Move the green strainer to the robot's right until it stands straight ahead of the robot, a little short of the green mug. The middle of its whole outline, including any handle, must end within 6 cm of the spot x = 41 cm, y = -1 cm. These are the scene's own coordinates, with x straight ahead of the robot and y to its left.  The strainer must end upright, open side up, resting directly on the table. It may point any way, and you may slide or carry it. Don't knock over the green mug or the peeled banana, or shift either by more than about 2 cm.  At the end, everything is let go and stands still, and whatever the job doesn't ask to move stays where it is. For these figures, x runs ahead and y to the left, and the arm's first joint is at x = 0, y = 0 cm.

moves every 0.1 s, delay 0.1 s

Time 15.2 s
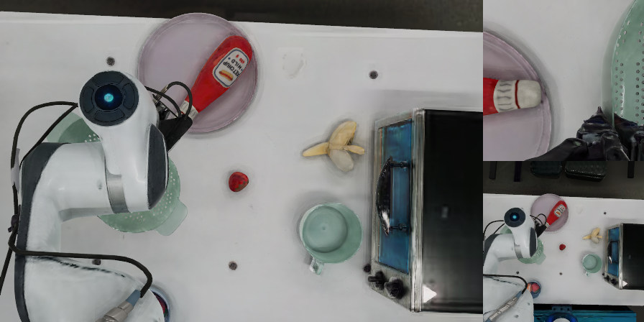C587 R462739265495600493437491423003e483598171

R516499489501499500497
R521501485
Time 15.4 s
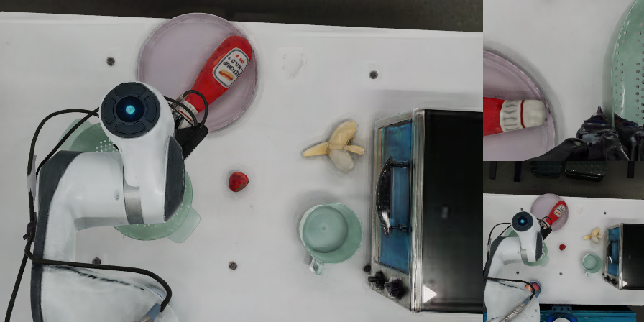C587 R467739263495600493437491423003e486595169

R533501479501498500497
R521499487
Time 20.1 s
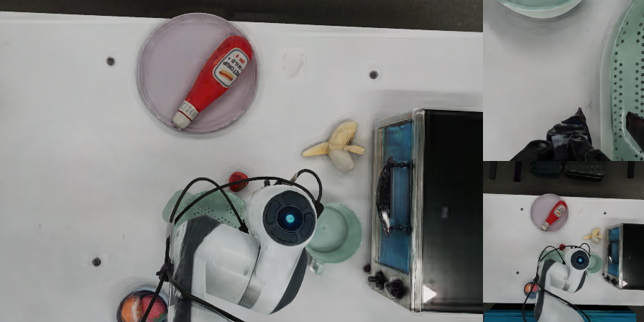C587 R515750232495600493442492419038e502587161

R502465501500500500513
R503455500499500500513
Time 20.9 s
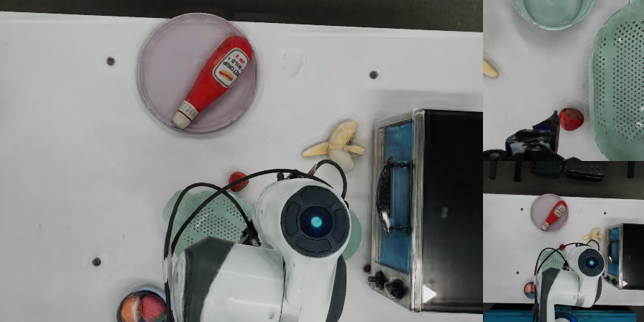C587 R517714235495600494442492419081e510577135

R502489499
R502497499
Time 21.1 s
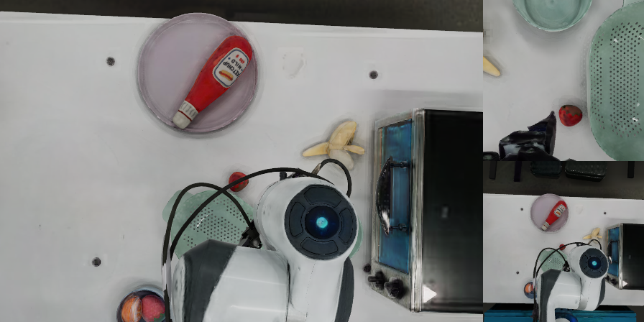C587 R517710235495600494442492419083e511577133

R501502499
hold
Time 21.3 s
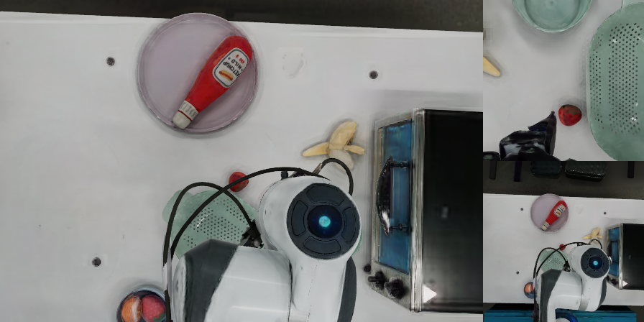C587 R517709234495600493442491419083e511577133

hold
hold
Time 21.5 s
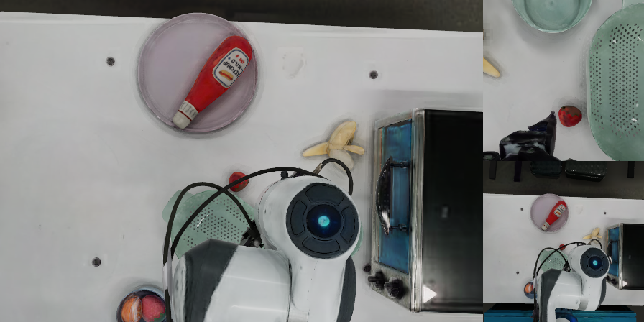C587 R517710234495600493442492419083e511577133

hold
hold
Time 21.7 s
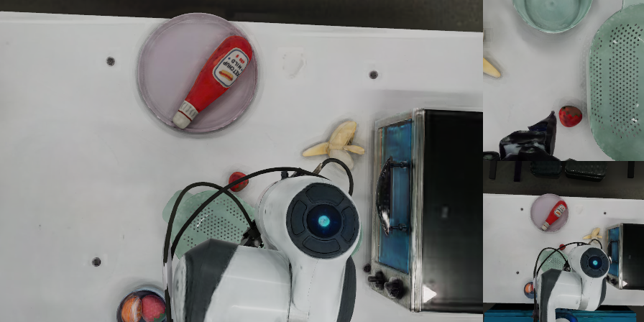C587 R517710234495600493442492419083e511577133

hold
hold
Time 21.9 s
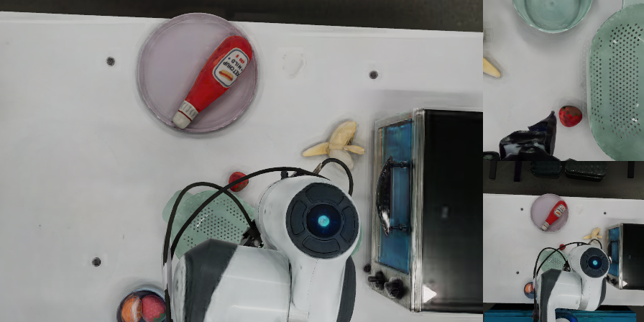C587 R517710235495600493442492419083e511577133

hold
hold
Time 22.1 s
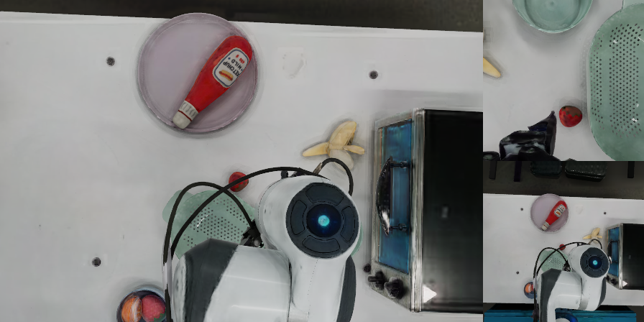C587 R517710235495600493442492419083e511577133

hold
hold
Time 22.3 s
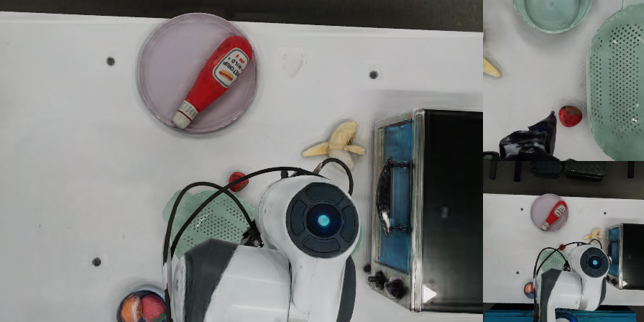C587 R517710235495600493442492419083e511577133

hold
hold
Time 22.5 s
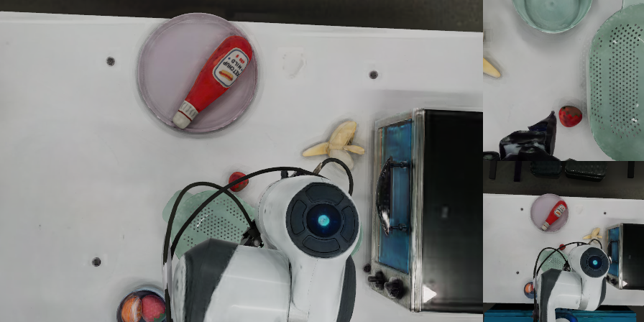C587 R517710235495600493442491419083e511577133

done
